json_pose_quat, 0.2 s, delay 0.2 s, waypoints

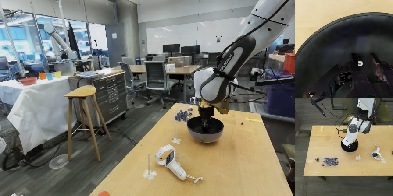R 519 -203 25, -14 0 -99, 1 100 0, 24. Camera 469 504 469, 47 -82 -33, -88 -48 -5
{"arm": {"position": [0.519, -0.203, 0.025], "rotation": [0.072, -0.006, -0.997, 0.001], "gripper": 0.024}}

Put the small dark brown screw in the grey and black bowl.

{"arm": {"position": [0.520, -0.204, 0.025], "rotation": [0.071, -0.008, -0.997, 0.002]}}
